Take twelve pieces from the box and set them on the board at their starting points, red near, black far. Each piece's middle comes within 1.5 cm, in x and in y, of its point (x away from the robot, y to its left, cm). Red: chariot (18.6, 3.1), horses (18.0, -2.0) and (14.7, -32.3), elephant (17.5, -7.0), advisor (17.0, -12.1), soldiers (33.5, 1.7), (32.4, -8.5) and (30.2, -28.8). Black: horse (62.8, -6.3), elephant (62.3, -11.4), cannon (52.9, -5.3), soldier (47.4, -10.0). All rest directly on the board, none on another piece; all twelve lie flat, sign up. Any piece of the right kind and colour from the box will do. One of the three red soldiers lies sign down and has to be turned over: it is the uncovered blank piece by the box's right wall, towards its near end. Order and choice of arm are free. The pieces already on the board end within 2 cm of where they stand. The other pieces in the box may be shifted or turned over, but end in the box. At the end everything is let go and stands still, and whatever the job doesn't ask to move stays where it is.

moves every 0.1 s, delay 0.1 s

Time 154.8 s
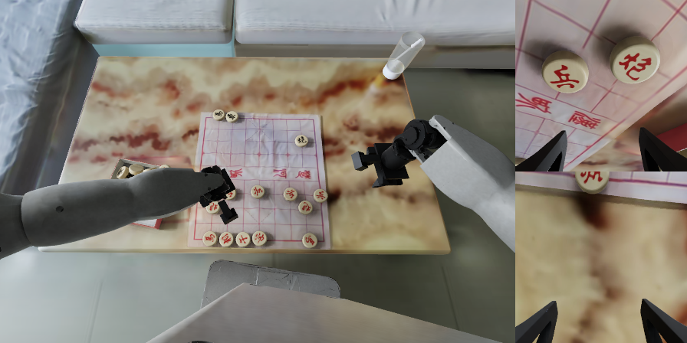C568 R583675316486599494490504599067e645610225 L466690308486596524415501447058e379603255 E508568

L473496497499494499500
L472497497499495499500
L471497496498494497500
L461496495497492498500
L468497498498494501500
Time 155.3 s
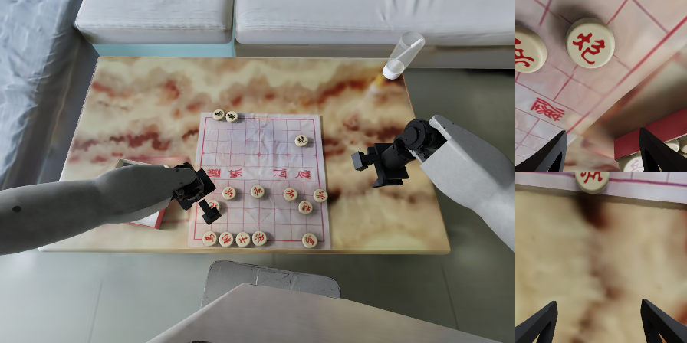C568 R583675316486599494490504599067e645610225 L453688305489598519422503438058e371594249 E508568

L471497497499494500495
L471497496498493497495
L460497495497492498500
L467497498498495501500
L471498498499495500500
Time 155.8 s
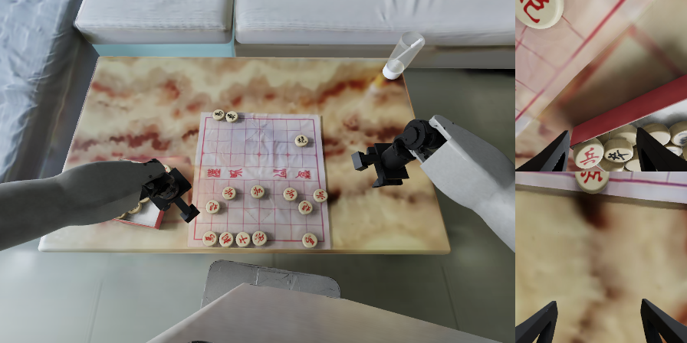C568 R583675316486599494490504599067e645610225 L437687304489598514430502429053e363582243 E508568

L471497496498494497500
L461497494497492497500
L467497498498495501500
L469497499498495500500
L472497497498494497500
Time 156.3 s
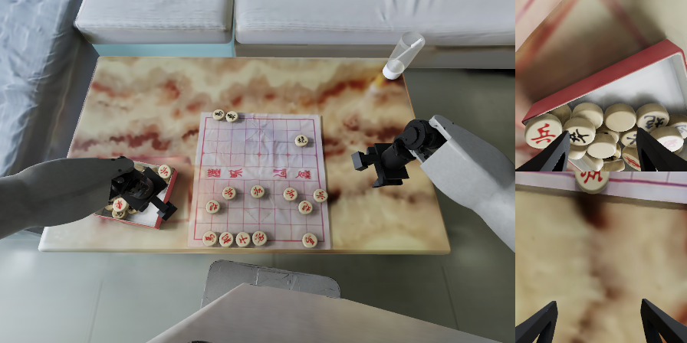C568 R583675316486599494490504599067e645610225 L423686302491599510437502422053e358571239 E508568

L462496495497492498500
L467497498498495501500
L471498499498495500500
L471498498498494497500
L465497496498493497500
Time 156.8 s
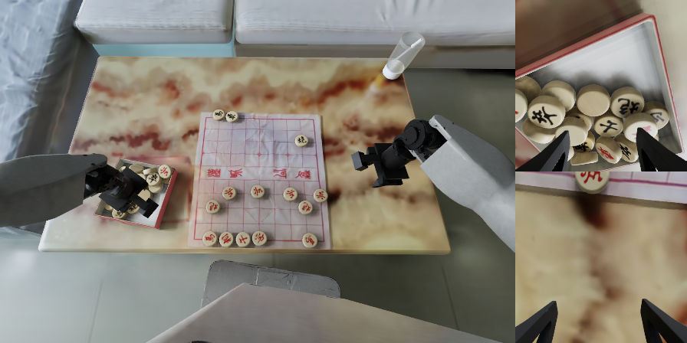C568 R583675316486599494490504599067e645610225 L411685300495600505445501416053e356563236 E508568

L458497497498493500500
L465499497498494500500
L474501497498495499500
L485501497498497499500
L489504498499497499500
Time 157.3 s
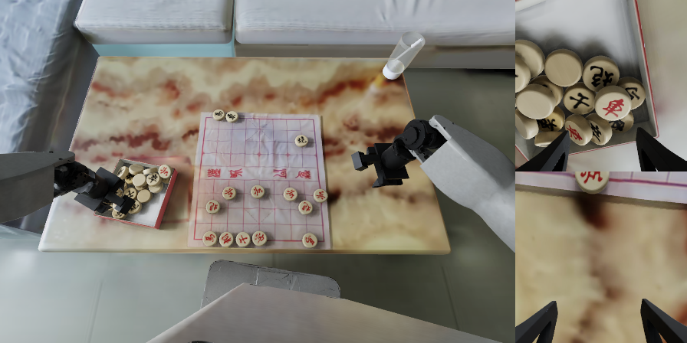C568 R583675316486599494490504599067e645610225 L396684299498600501454500411053e354555233 E508568

L491507499499497499500
L490509498498497500500
L494506498
L500506499
L501507499
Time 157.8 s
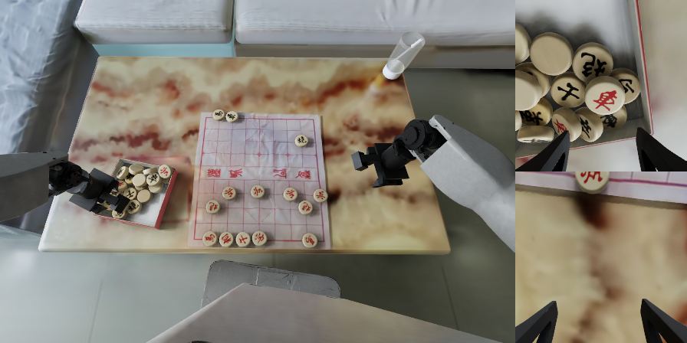C568 R583675316486599494490504599067e645610225 L392687299498600500458499409053e354555233 E508568

L501509499
L500507498
L500506499
L500505500
L500504500
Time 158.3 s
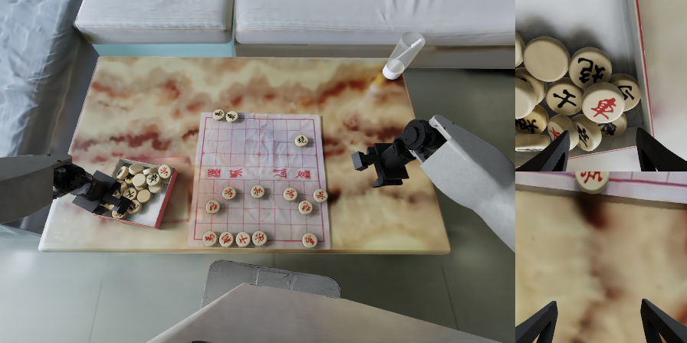C568 R583675316486599494490504599067e645610225 L392689298498600499459499409053e354557233 E508568

L501503499
hold
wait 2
L499507499
L499513498
L500517497500500499500
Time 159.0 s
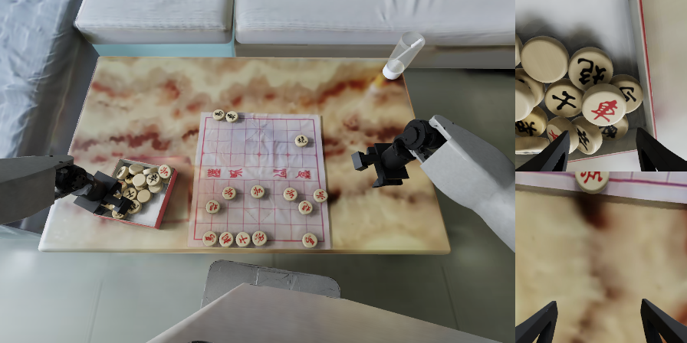C568 R583675316486599494490504599067e645610225 L392691299498600500458499409053e355559233 E508568

L502517498
L501515499
L501513500
L501511500
L501510500
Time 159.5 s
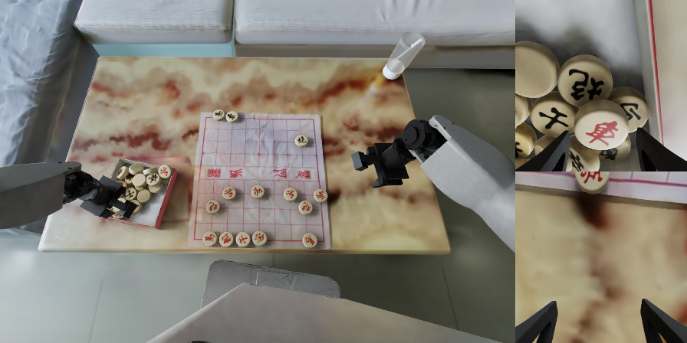C568 R583675316486599494490504599067e645610225 L392699298499600500459499409053e356564234 E508568

L501508501
L501506501
L501504501
L500502501
hold
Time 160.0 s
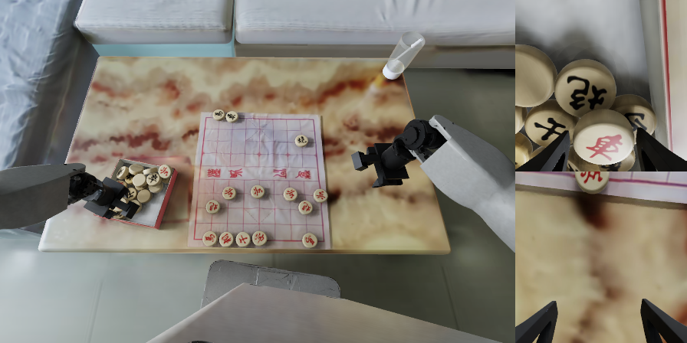C568 R583675316486599494490504599067e645610225 L392702298499600500459499409053e356566235 E508568

hold
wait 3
L500500500501500500495
L501500500501500500495
L500500499500500500490
L500500499500500500490
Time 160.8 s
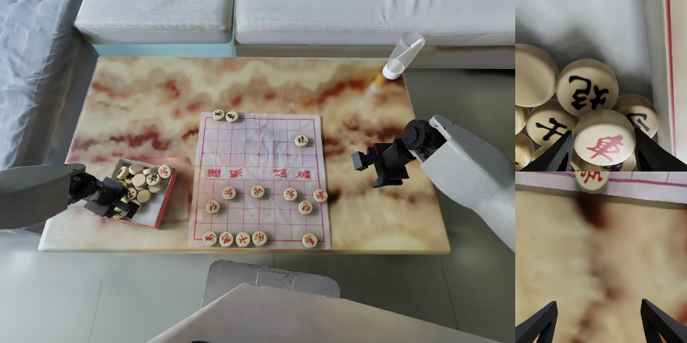C568 R583675316486599494490504599067e645610225 L392702299499600500458500409047e356567235 E508568

L500500500500500500490
L500500500500500500490
L500500500500500500495
L500500500500500500495
L501496503500500500495
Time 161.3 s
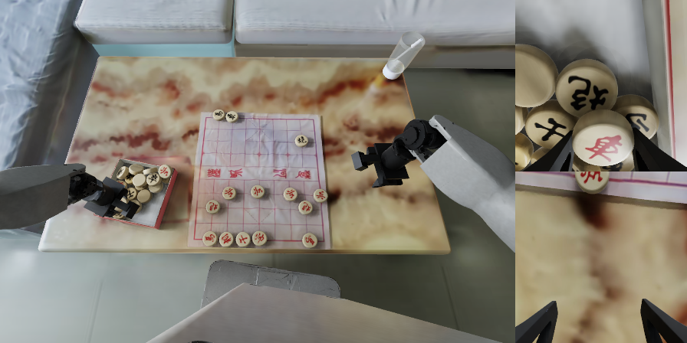C568 R583675316486599494490504599067e645610225 L392702299499600500458500409045e356566235 E508568

L501492506500500500505
L501490505
L500488504
L500483503
L499478503
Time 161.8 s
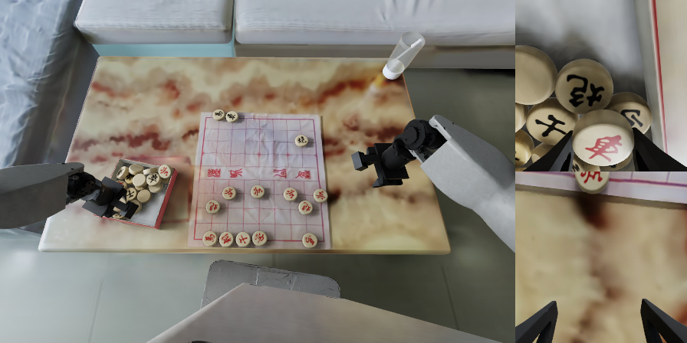C568 R583675316486599494490504599067e645610225 L392699298499600499458499409045e356564235 E508568

L499476504
L498475504
L499484503
L500493502
L500498501
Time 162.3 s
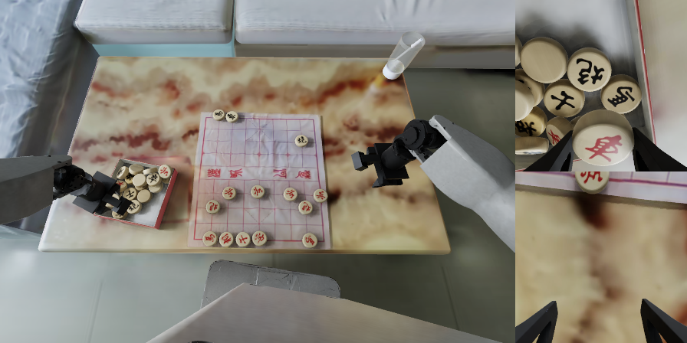C568 R583675316486599494490504599067e645610225 L392690298499600499458499409045e354558233 E508568

hold
hold
L514497495
L527494489
L525495490
L524497490
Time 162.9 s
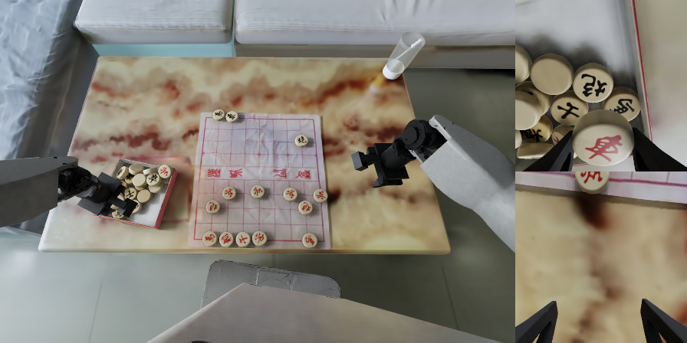C568 R583675316486599494490504599067e645610225 L398689296499600500458499409045e354558233 E508568

L526499487
L533499484
L537500483
L536501484
L534501484501500500500
